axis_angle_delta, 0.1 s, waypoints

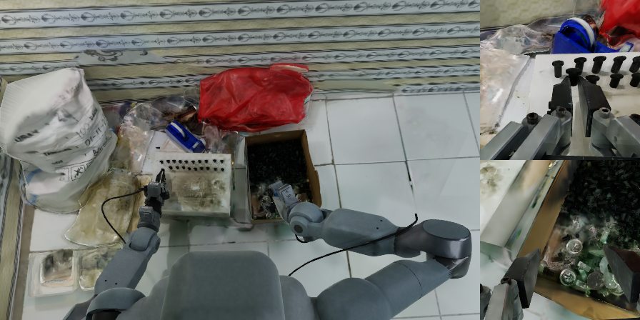R 385 -135 201, 44 25 -86, 49 -87 0, 60. L 499 268 135, 94 -9 -33, -9 -100 0, 8. Camera 49 -18 1552, 33 0 -94, 0 -100 0

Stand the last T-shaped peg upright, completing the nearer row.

right position: 0.0 0.0 0.0; rotation: -0.81 -0.55 -0.21 0.3; gripper: 6.0
left position: 1.3 0.0 -1.4; rotation: 0.19 -0.07 -0.98 0.4; gripper: 0.3
